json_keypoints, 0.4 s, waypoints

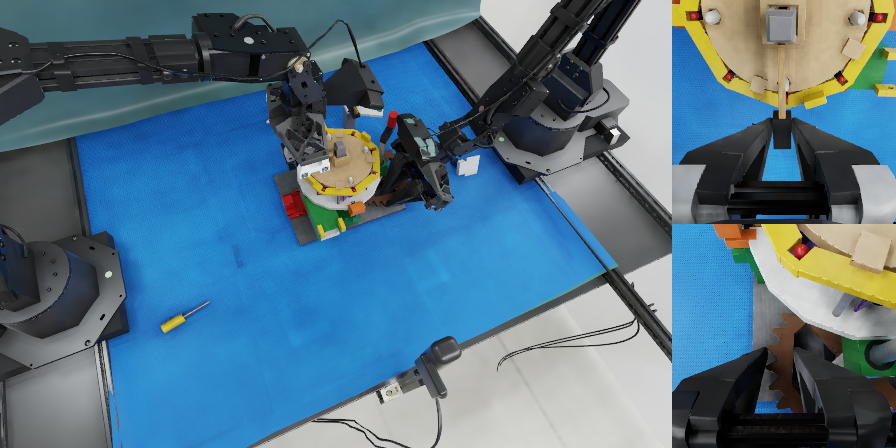R -26 -118 30, 2 70 -71, 100 -4 0, 20. L 35 35 148, 4 0 -100, -100 1 -4, 13. Camera -331 135 646, 42 -20 -89, -39 -92 2
{"right": {"points": [-28.3, -201.8, 115.6, -45.5, -117.2, 29.9, -5.7, -118.6, 29.8]}, "left": {"points": [30.2, 35.5, 267.5, 18.4, 35.5, 147.0, 51.3, 35.2, 148.2]}}

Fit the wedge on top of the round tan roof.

{"right": {"points": [-28.4, -201.8, 115.6, -35.6, -117.6, 29.9, -15.6, -118.3, 29.8]}, "left": {"points": [30.0, 32.6, 267.5, 24.4, 32.5, 147.2, 44.4, 32.3, 147.9]}}
